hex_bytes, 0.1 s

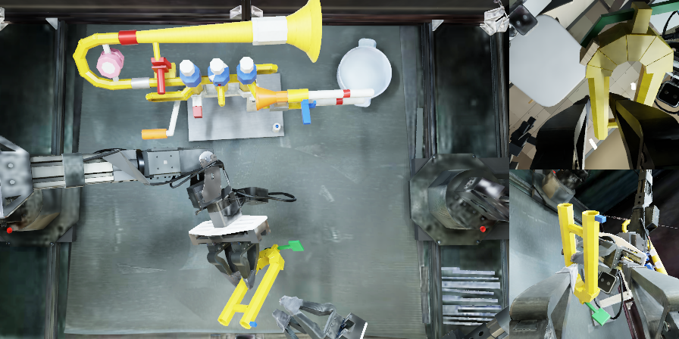R 55 581 -169, -86 19 47, 16 -78 61, 45. L -7 640 -141, 34 25 -91, 76 -65 11, 18. Camera 857, 2 100 8, 100 -2 0

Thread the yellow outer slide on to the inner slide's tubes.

7FE7FF7FC8008008004A18008017FB800800800FFF
